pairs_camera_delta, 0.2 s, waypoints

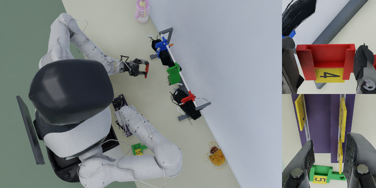R -78 151 1219, -4 18 98, 91 -41 11, 33. L 34 -167 1250, 97 2 22, -11 90 41, 59. Camera 1330, 1 -25 -97

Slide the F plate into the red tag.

R: position x=-23 y=-23 z=+8 rotation rx=+2.1 ry=-1.3 rz=+0.3 grip=+1 | L: position x=+0 y=+0 z=+0 rotation rx=-0.1 ry=+0.1 rz=+0.0 grip=-41
